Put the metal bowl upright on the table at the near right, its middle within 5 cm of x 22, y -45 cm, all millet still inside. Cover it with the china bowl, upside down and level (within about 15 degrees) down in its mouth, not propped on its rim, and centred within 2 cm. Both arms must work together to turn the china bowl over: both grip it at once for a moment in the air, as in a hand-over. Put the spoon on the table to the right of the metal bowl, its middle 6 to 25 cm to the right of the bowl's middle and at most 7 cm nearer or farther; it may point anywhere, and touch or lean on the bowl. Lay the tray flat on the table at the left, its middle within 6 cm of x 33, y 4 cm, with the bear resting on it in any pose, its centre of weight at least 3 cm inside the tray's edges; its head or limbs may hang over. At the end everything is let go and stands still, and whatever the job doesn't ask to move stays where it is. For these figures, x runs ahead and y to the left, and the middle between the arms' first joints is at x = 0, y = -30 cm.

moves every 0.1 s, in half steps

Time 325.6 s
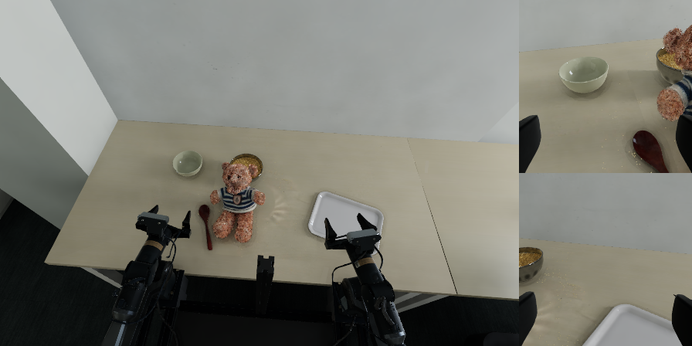C554 R567687351481514597598503518100 L434695359514531594598507483100

R498500506496500500460 L500500504496498500460
R495500510492498501460 L499500508494498498460
R488498527486496499460 L498500522486494497460
R483490541482496499461 L496494534480490493471
R474484558476494502474 L493490551475486490484
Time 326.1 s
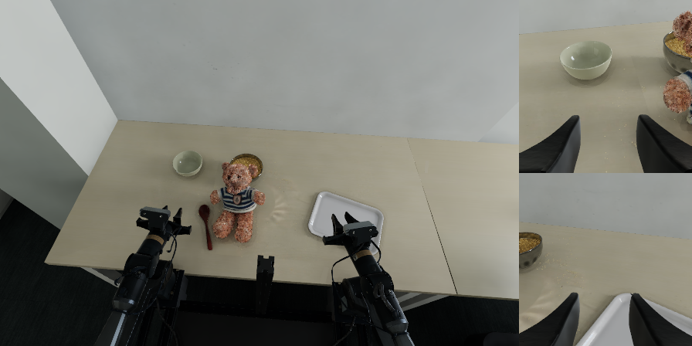C554 R565689355480526594598504520032 L433697362510542590599506486039

R469484568474496504490 L492490561471484488500
R463490577472496504500 L491494567469484486500
R461494581472496504500 L489498571471484488500
R467496568476498504500 L490500559477488490500
R464498567478498503500 L490502557479490491500
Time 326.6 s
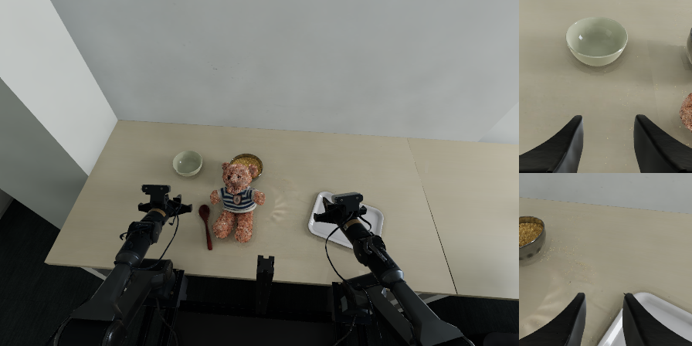C554 R559689369477545586597509521027 L431698375505561579600497496036

R461504569476498504500 L490504559477490492500
R455508575474498502500 L488508563475490490500
R467508552480500501500 L491508543481492493500
R467510550482500501500 L491510543481494493500
R464514555480498499500 L487516547477492492500
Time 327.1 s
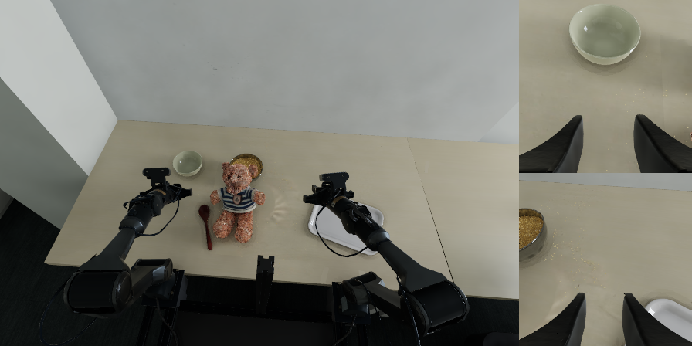C554 R551692382476559577597514520027 L429700385504573569600492503036

R454514567476498498500 L484516559475490490500
R465510552482498497500 L489516545479494491500
R463514551482500497500 L487516547481494491500
R460518557480500497500 L486520553477494490500
R452518567478500498500 L482522563475492488500
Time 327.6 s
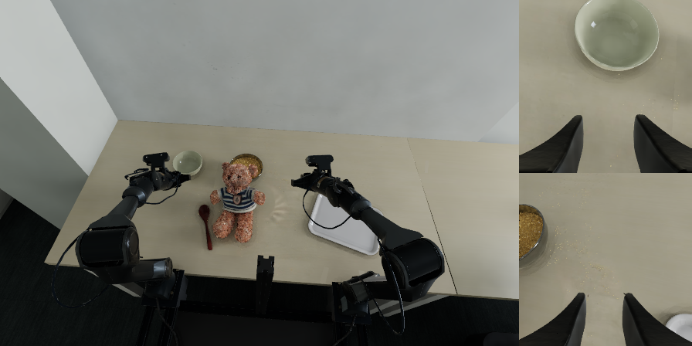C554 R543696395476570568597516518027 L425704397505582556599487509036

R465514550484498497500 L487516547481494491500
R463516547482500499500 L485520547481494489500
R455518551480500499500 L480524554477494488500
R448520562478500500500 L476528564475492486500
R461516543484502499500 L485520545481494489500
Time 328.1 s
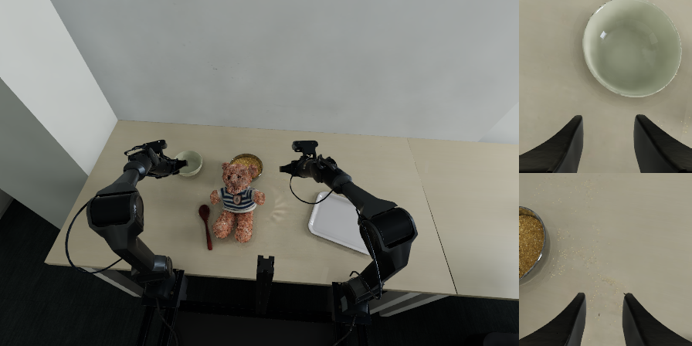C554 R535700407478578558597516516027 L421709408509590544597482516036

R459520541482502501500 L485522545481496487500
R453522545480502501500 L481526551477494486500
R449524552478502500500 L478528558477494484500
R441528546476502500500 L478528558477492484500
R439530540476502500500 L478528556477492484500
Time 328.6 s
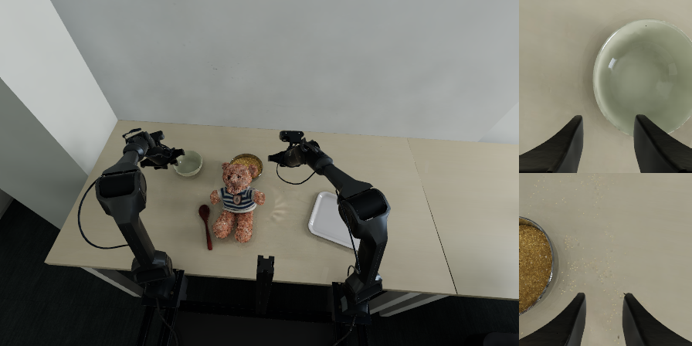C554 R525705417479585548598517513027 L416714420516594531595477522036

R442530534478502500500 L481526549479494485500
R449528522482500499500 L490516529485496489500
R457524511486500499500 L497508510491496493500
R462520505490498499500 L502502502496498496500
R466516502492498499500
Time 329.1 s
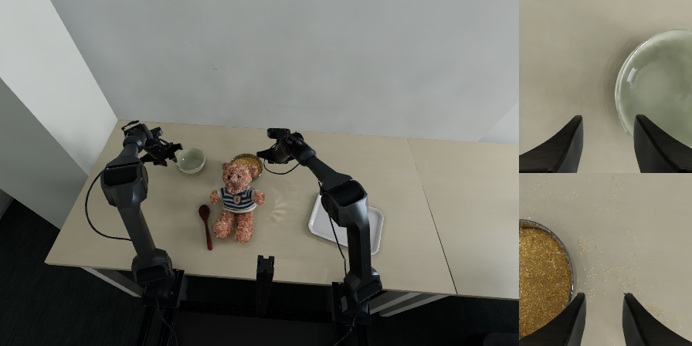C554 R516711422480590539598517511027 L414717425519595524593475525036

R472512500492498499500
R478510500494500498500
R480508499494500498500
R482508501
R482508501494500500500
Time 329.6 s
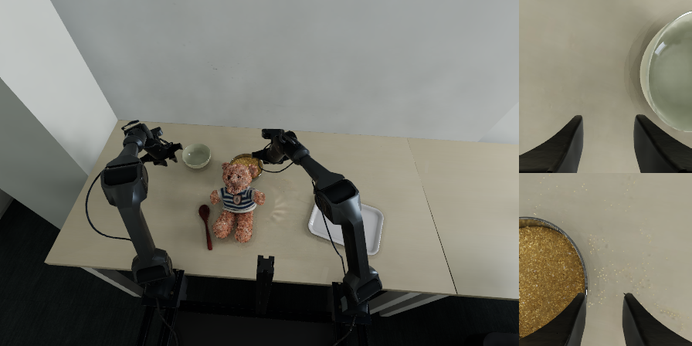C554 R512713422480592535598517511027 L414718425519595523593475526036

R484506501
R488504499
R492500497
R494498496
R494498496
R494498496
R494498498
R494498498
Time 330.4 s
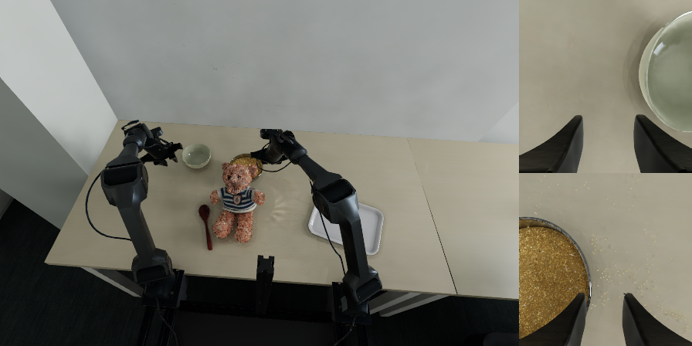C554 R511714423481592534598516511027 L414718425520595523593474526036

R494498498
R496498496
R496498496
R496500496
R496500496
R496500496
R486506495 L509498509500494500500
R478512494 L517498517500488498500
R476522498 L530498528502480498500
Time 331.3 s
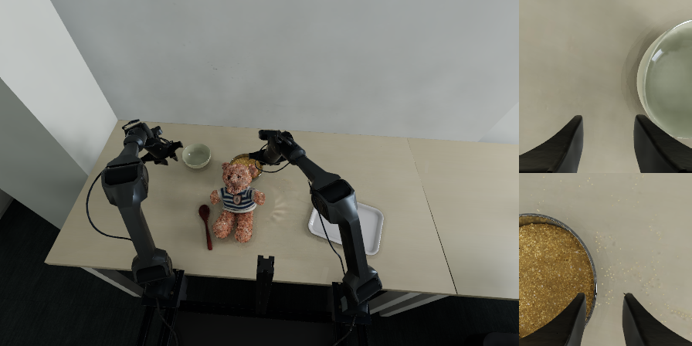C554 R509716422481592533598517511027 L415717427520595524591473531036

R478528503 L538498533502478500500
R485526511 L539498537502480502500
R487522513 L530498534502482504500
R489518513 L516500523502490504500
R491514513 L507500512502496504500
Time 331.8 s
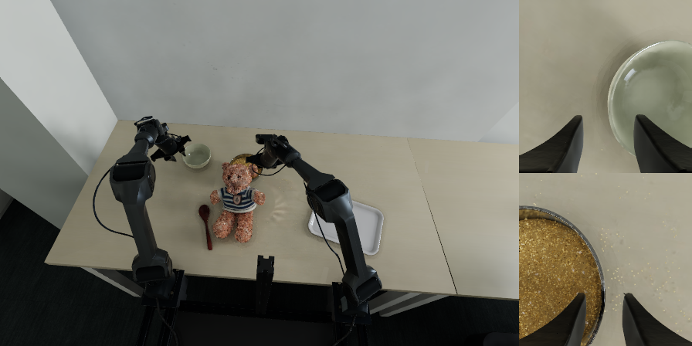C554 R507722422481593532598517510027 L421717432517595525586473543036

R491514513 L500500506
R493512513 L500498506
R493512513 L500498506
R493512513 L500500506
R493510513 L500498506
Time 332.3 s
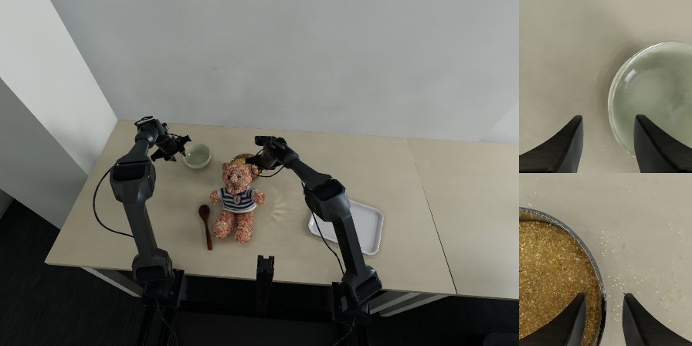C554 R506725424481593532598517510027 L421717432517595525586473543036

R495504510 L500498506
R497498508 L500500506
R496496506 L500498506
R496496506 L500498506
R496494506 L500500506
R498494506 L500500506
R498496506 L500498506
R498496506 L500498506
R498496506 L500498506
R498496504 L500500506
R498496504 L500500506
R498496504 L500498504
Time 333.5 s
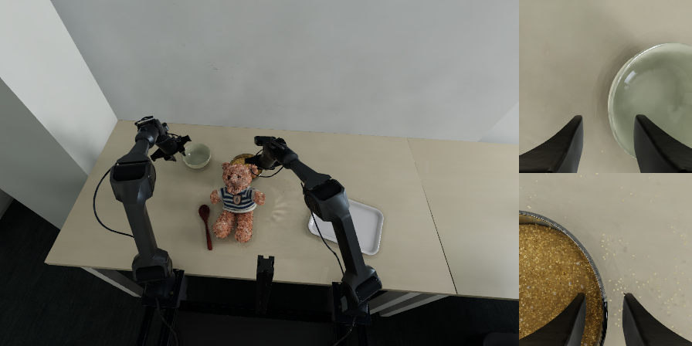C554 R505726424480592533598517510027 L421717432516595526587474543036

R498496502 L502498504
R498496502 L502498504
R498496502 L502500504
R498496502
R498496502 L500498504
R500496504
R500498504
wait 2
R500498502502498500474 L504508506
R500498502502498500474 L507518508
R500498502500500500489 L509536511
R500498500500500500495 L511550511
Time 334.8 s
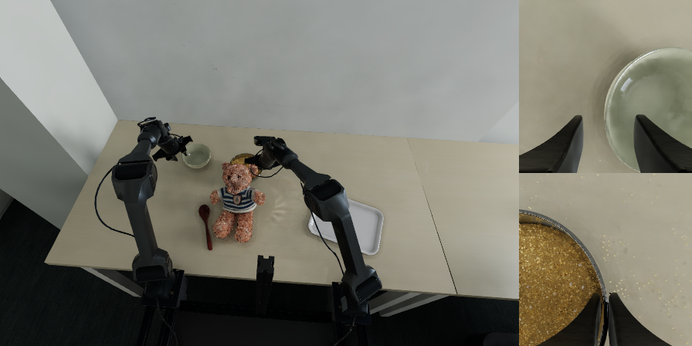C554 R505726424480592533598517511006 L422720434515595527587474542036

R500498500500500500495 L509542507
L508540505
L506536506
L506536506
L506528502
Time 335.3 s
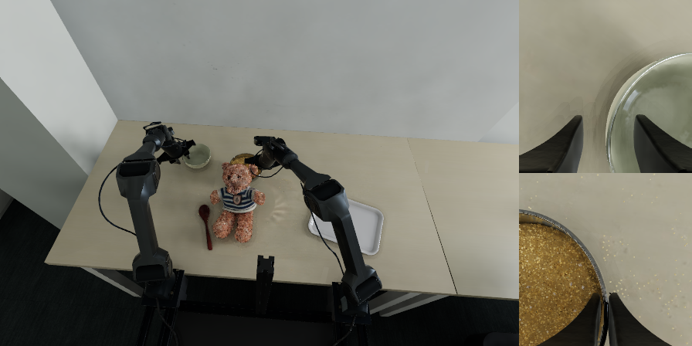C554 R505726424480592533598517511006 L422728436514595527587475542036

R500494500 L506516500
R500490500 L506508498
R500484500 L506506496
R500480500 L506506496
R500474500 L504504496
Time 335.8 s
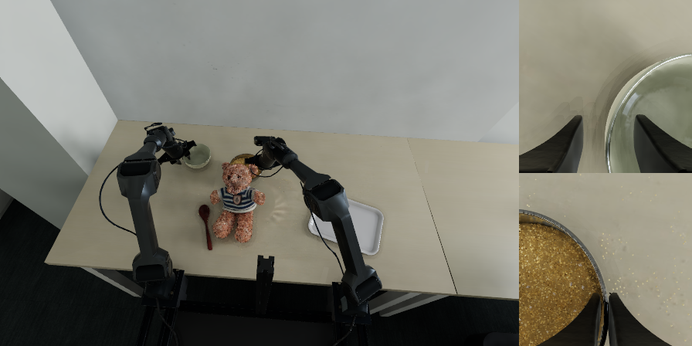C554 R506726424481593532598516511006 L423729437515595527587475542036

R498470502 L502504496
R498464504 L502504496
R496466506 L502504496
R495468508506500504496 L502504496
R493468511508500505496 L502504496
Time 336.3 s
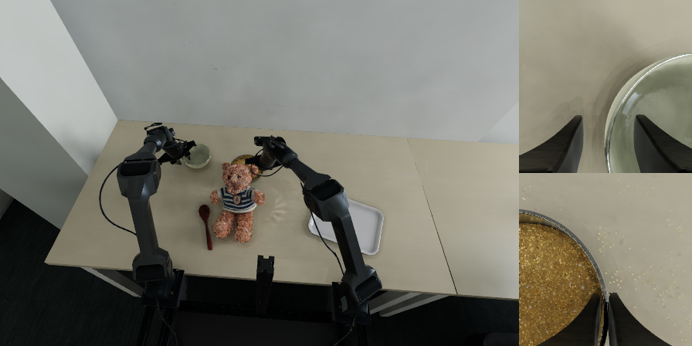C554 R507726423483594530598515510005 L423729436515595527587475542036

R493468511508500505496 L502504498
R493468511508500505496
R493468511508500505496
R493468511508500505496
R493468513508500505496
R493470511506500506496
R493472511506500506496
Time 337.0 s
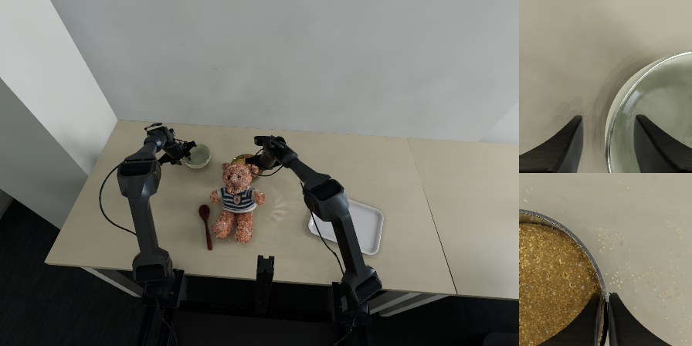C554 R506725423483594530598515510005 L423729436515595526587474542036

R493474509506500504496
R493476509506500504496
R495476508506500504496
R495476508504500504496
R495476508504500504496
R494476506504500504496
R496480504
R496482504
R496482504
R496482504
R496482504
R496482504
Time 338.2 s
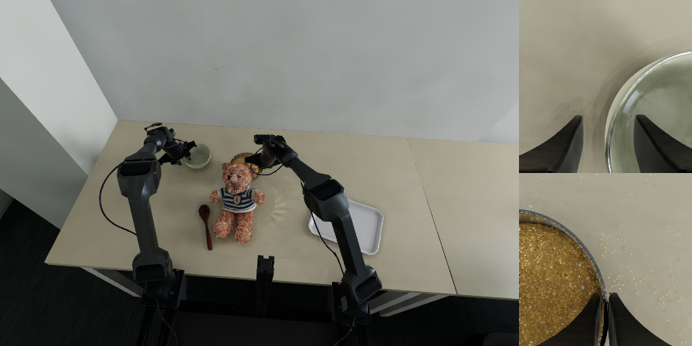C554 R506724424482593531598515511005 L423729436515595526587474542036

R496484502
R496488502
R498492500
R498494500
R498494500
R498494500
R498496500
R498494500
R500496500
R500496500
R498496500
R498496500
R498496500
R500496500
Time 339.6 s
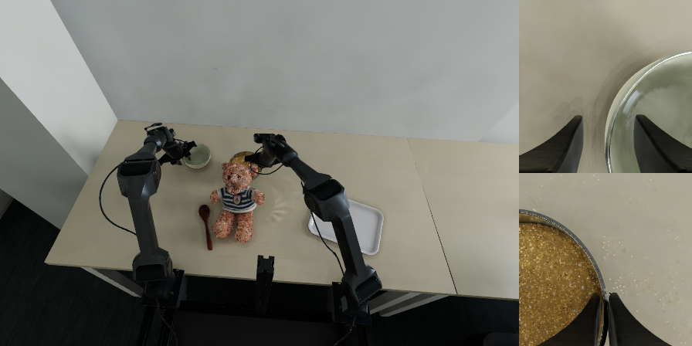C554 R506723424482593532598516511005 L423729436515595526587474542036

R498490500 L500500500500500500464
R500484500 L500498500500500500464
R504470498 L500500500500500500480
R508460497 L500500500500498498495
R528464494 L500500498500498500495
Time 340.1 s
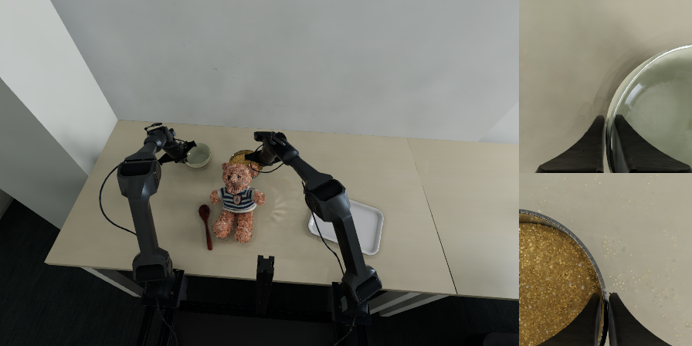C554 R506718424482593532598515512005 L423729436515595527587474542005

R548474493500500500496 L498500498500498500495
R569496483498500498496 L498484498
R583514476 L500468498
R576522475498500498496 L500460498
R570520467498498498496 L498442498
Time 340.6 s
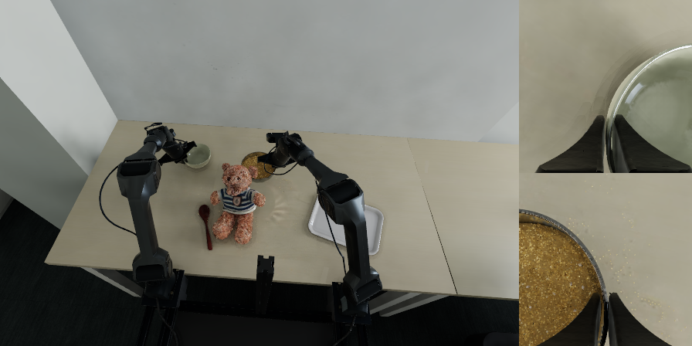C554 R520717419483594531598513513005 L424729435516596524587475543005

R567516457500496500496 L498426504
R567512451500494502496 L497414508
R566512445 L497432508506500502495
R564512441500496500496 L496452506
R562512438500496500496 L496468504
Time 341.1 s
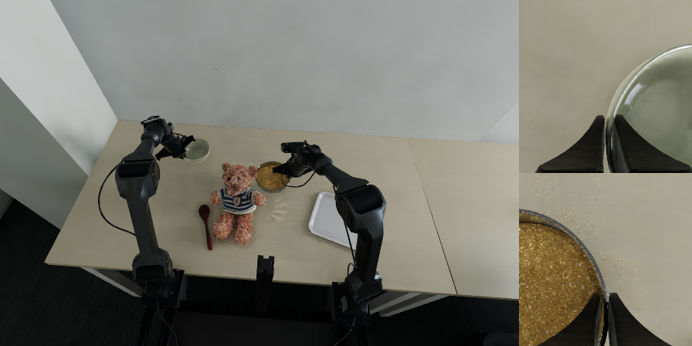C554 R533718408482594530598513518005 L424721435516596524587475542005

R539510457 L496474504
R537510455498498502496 L496474506
R538508445498498502496 L496472506
R547508431 L496472506
R547508421498496500496 L496472506
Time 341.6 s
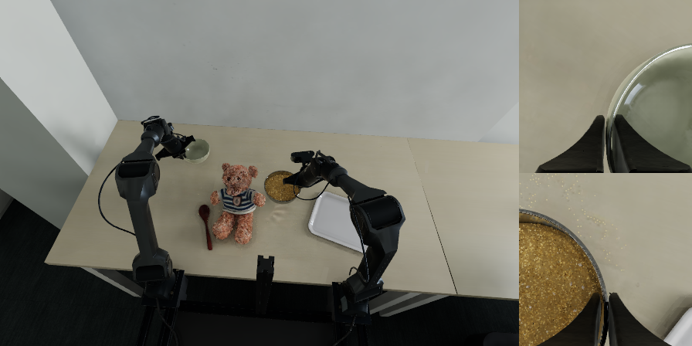C554 R541716396481593530597512522005 L424721435516596524587475542005

R540506417 L496472506
R536504415498496502496 L496472506
R530504414496496504496 L496476506
R524506414496496506496 L496484506
R517510431496498506496 L498494502
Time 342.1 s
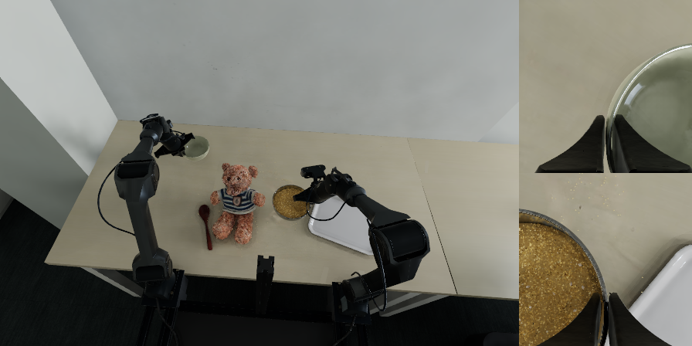C554 R547714379478593530595514527005 L423717436515595526587474542005

R514520437496498504496
R512528443496498504496
R509528457
R508536467
R508542475496504502496
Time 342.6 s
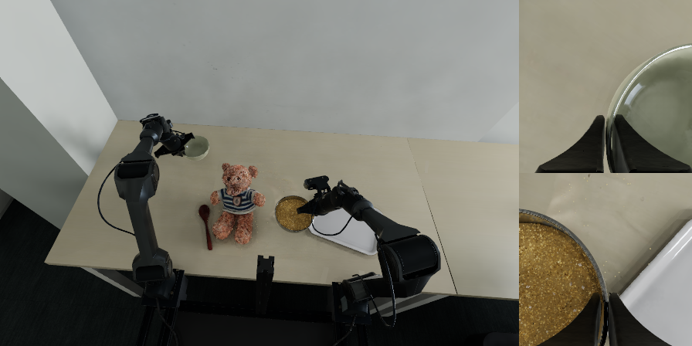C554 R548717371475592530594515531005 L423717436515595526587474542005

R509542479496504502496
R507540483494504502496
R505538488494504502496
R505538490494506500496
R505542490492506501496
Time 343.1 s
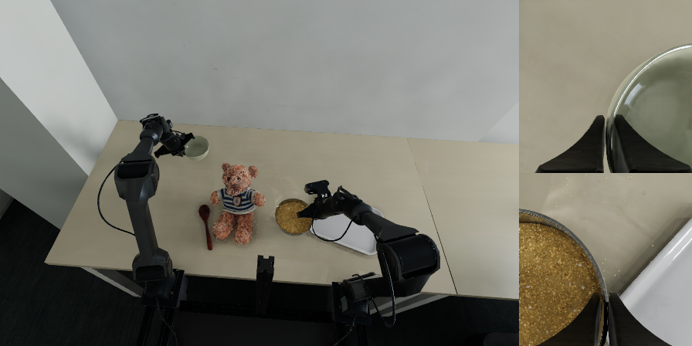C554 R549720370474591532594515531005 L423717436515595526587474542005

R505542488490504501496
R505542486490504501496
R505538486490504499496
R507532485490504499496
R505528486490506501496
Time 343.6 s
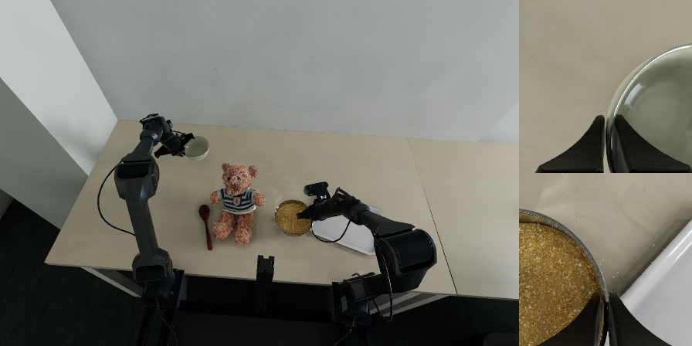C554 R549723370474591532594515531005 L423717436515595526587475542005

R505526484490504501496
R505526484490504501496
R507526483490504499496
R507526483490504499496
R507526483490504499496
R507526483490504499496
R507526483490504499496
R507526483490504499496
R507526483490504499496
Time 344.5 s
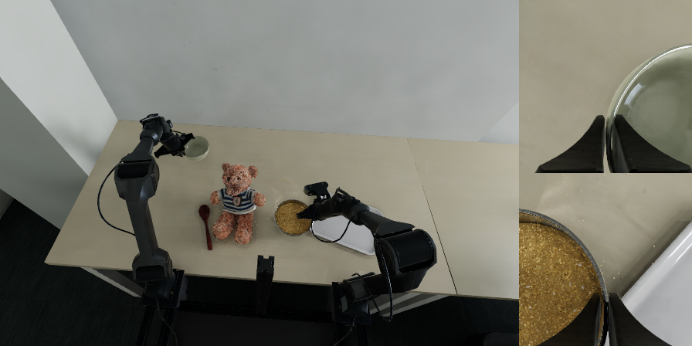C554 R549723370474591533594516531005 L423717436515595526587475542005

R507526483490504499496
R505520486490504499496
R503512492494504500496
R502506496
R502504496
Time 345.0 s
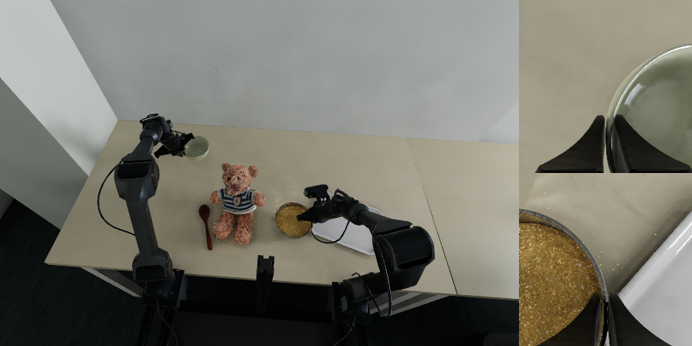C554 R549726368475592530594516529005 L423717436515595526587475542005

R502504496
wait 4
R500502500498500500520 L504492500504502502495
R500502500498500500520 L510484497510504503495
R500500500500500500513 L522468495520510507495
L536454492531518512495
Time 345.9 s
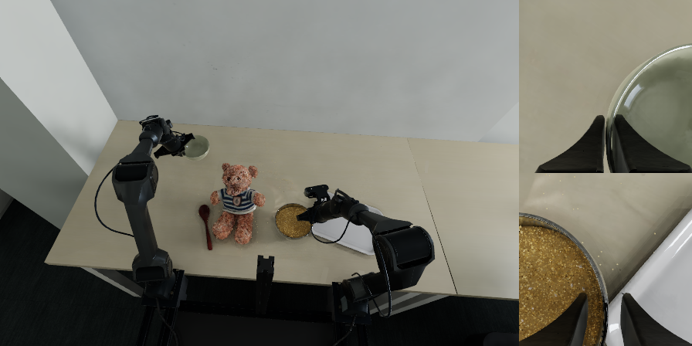C554 R549726369475592530594517528024 L425714434514594532588474539005

R502496496 L545444491539524515495
R503490492 L549440491543526515495
R509470485 L549438491545526517495
R513456479 L547438491545524517495
R516438475496494498500 L549438491545524515495
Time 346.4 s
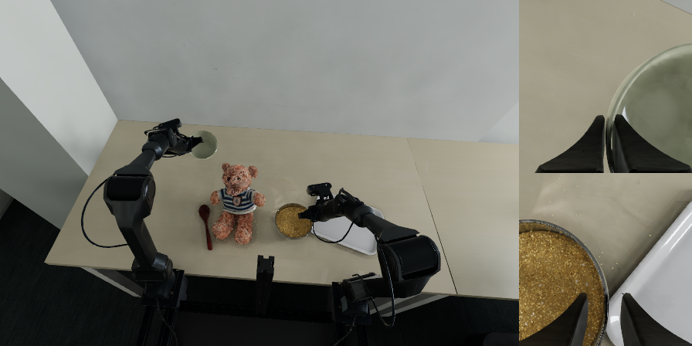C554 R550720368474591532595518527024 L435702430512583555596476516005

R518426471496494496500 L547436491545524517495
R520414469494494496500 L547436489547524517495
R522408466494496494500 L551434488547522515495
R518440475494496494500 L551434486547522515495
R513474481494498494500 L551432486547520515495
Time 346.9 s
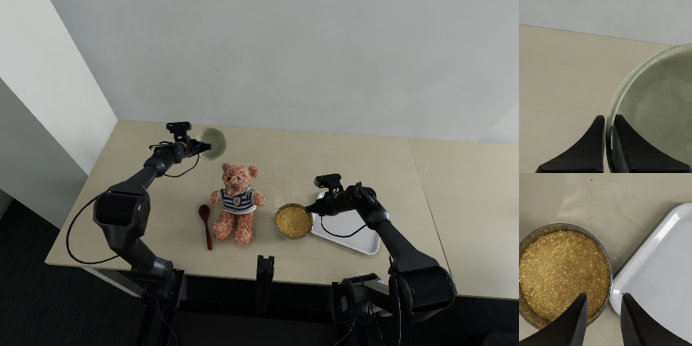C554 R552703365473591531594519527024 L445690426515564575599486492005

R509498485496498494500 L551432484549520515495
R507502489496498494500 L551432482549520515495
R507504491498496494500 L553432478549520517495
R505504492496496494500 L554432474549520517495
R505504492496496496500 L552432470549520517495
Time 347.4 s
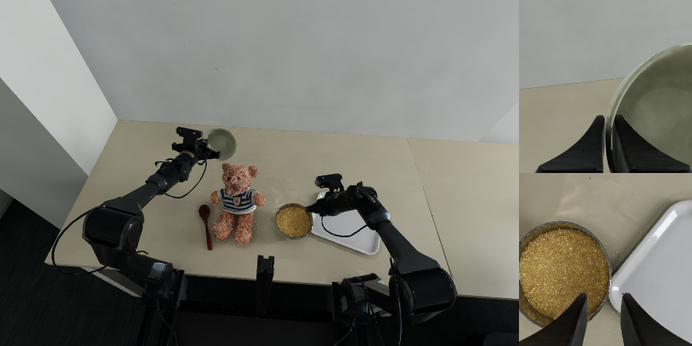C554 R553703364474591531595518527024 L456678419522541589597502474005

R505504492496496496500 L552434468549518515495
R505504492498496496500 L554436462549518515495
R505504492498496494500 L555438456549520517495
R503504492498496494500 L555440450549520517495
R503504492496496496500 L554442446551518515495
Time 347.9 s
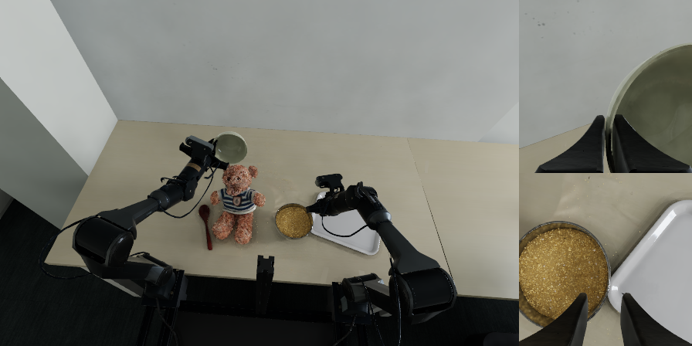C554 R553703364474591531595518526024 L467668409533516593590523464005

R503504492498496496500 L552446446549518515495
R503504492498494496500 L545450451543516511495
R503504492496496496500 L537456457537514510495
R503504492496496496500 L526466472524508504495
R503504492498496496500 L522472476520506503495
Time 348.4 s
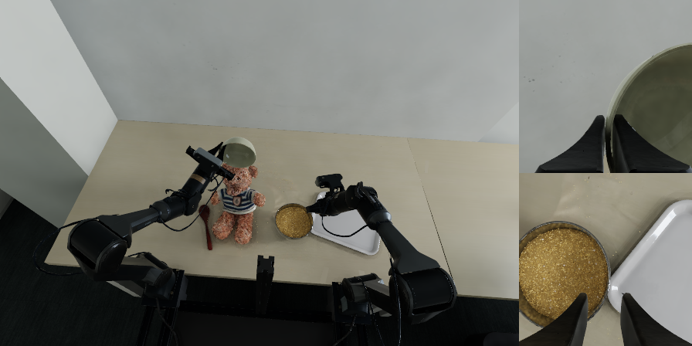C554 R553703364474591531595518526024 L475662400542498591584539462005

R503504492498496496500 L521474479518506503495
R503504492498496496500 L517476479518506503495
R503504492496496496500 L515476483516506501495
R503504492496496496500 L513478485516504501495
R503504492498496496500 L515478485516504501495
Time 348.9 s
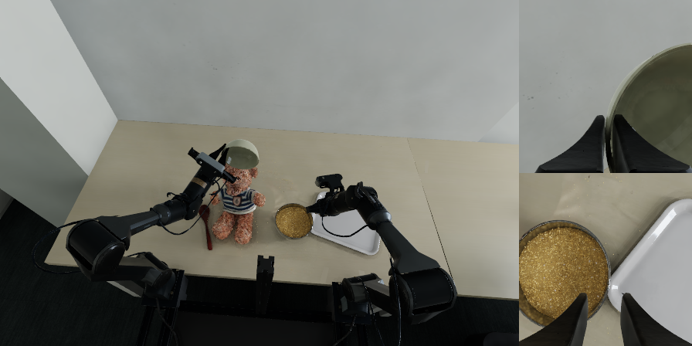C554 R553703364474591531595518526024 L478660396545492589581545463005

R504504494498496496500 L515480483514504501495
R504504494498496496500 L515480485514506499495
R504504494498496496500 L511482487512504499495
R504504494498496496500 L508484493510502497495
R502504494498496496500 L508486495506502498495
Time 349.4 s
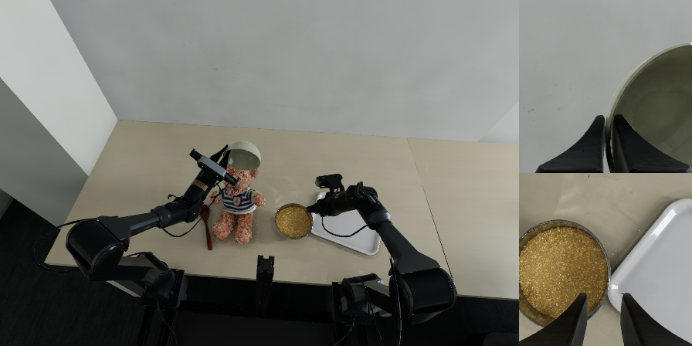C554 R553703364474592531595518527024 L479658394547488587580548463005

R502504494 L506488498
R502502494 L506490498
R502502496 L506490498
L504490500
L504490500
L504490500
L502492500
L504490500
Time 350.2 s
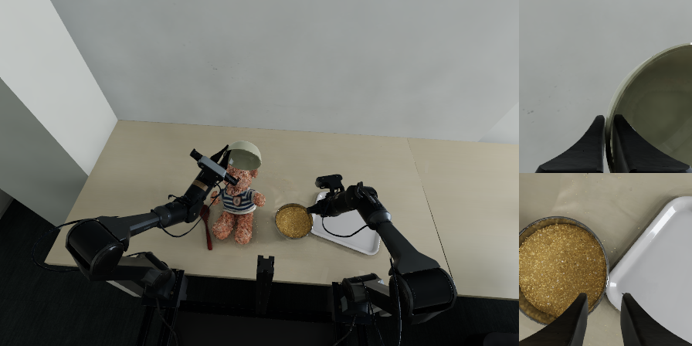C554 R554703364475592530595517527024 L480658394548488587580548463005

L504490500
L504492500
L504492500
R490492503500502502510 L504490500
R480486505502504504510 L504490500
R453466515507510510505 L504490500
R433448523509516513500 L504490500
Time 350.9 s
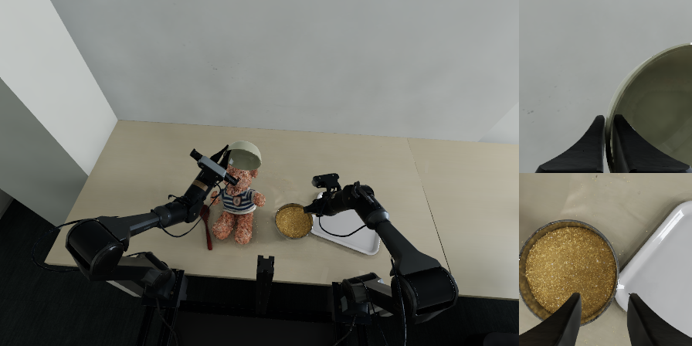C554 R549700364474591531594518527034 L480658394548488587580548463005

R416434530513520519500 L504490500
R410428534515524521500 L504490500
R406428536516524523500 L502492500
R406428536516524523500 L502492502
R404430537516524523500 L502494502
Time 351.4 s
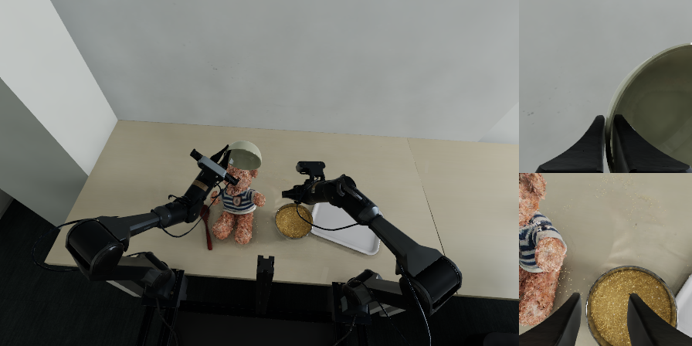C554 R530686369467584544594528518034 L480658393548487587580548463005

R404432537514524523500 L500496502
R402432537514524525500 L500496502
R400430535516524525500 L502496502
R398428533518524525500 L500496502
R396428533518524527500 L500496502
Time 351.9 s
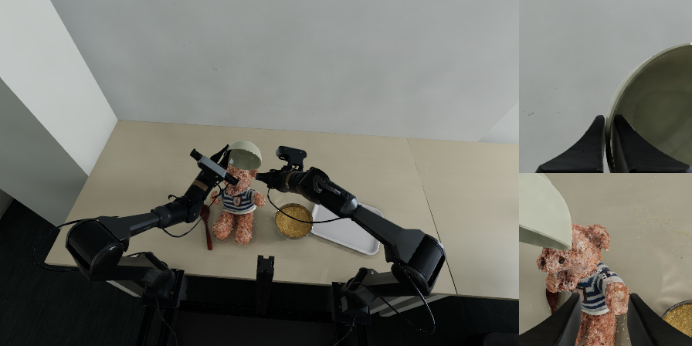C554 R510671376463573558591540507034 L480658393548487587580548463005

R430452525511516519500 L502496502
R465478514505508512500 L500496502
R488496507 L500496502
R492500505 L502496502
R492500505 L500496502
R492500505 L500496502
R492500507 L502496502
R492500507 L500496502
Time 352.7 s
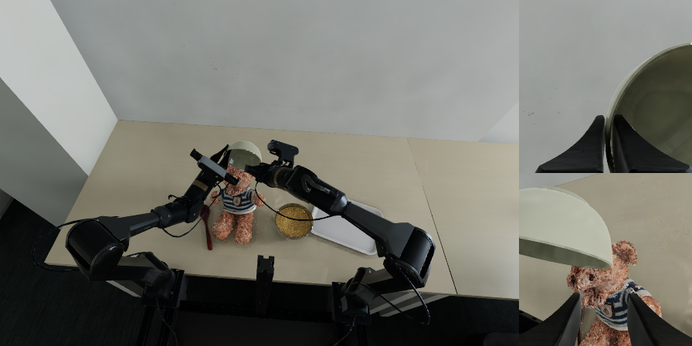C554 R504667378462569562589545504034 L480658393548487587580548463005

R494500504 L500496502
R494498504 L502496502
R494498504 L500496502
R494498504 L500496502
R494498504 L500496502
R494498504 L500496502
R496500502 L500496502
L500496502
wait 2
